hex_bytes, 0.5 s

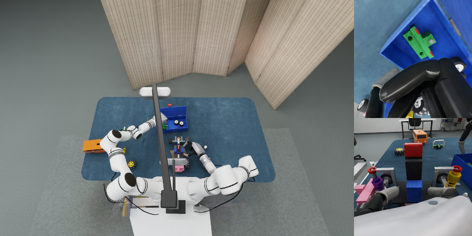R 43 1196 384, -95 33 -1, 0 3 100, 51, tips -3 86 134, -15 130 153, -14 79 81, -30 80 71, -46 83 61. L -125 1200 588, 21 96 -16, 63 0 78, 48, tips 2 84 131, 20 129 150, 18 80 81, 34 81 71, 54 79 71. Camera 1288, -1 88 48, 100 1 0

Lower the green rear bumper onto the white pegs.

7E28038E18008008007CC8008008008008008008008008008008008008008008007FF7FA8098008008006EF800800800800800800800800800800800800800800800
